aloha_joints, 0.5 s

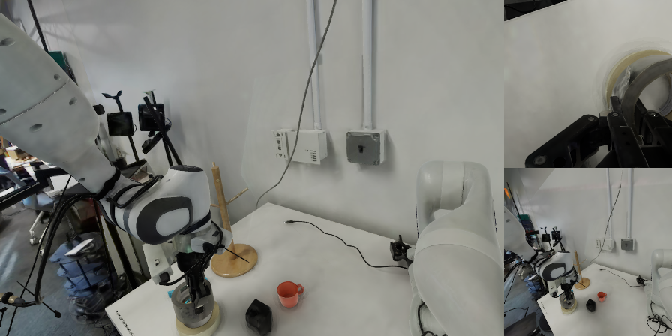R joints -14 12 27 -143 -3 146 21, 415 110 96, -16 1 -99, 10 99 0, 16. Camera 303 -414 600, 50 80 -33, 81 -57 -15
[-0.249, 0.210, 0.474, -2.504, -0.057, 2.553, 0.374, 0.18]

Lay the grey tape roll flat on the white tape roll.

[-0.252, 0.234, 0.474, -2.516, -0.064, 2.598, 0.374, 0.00]
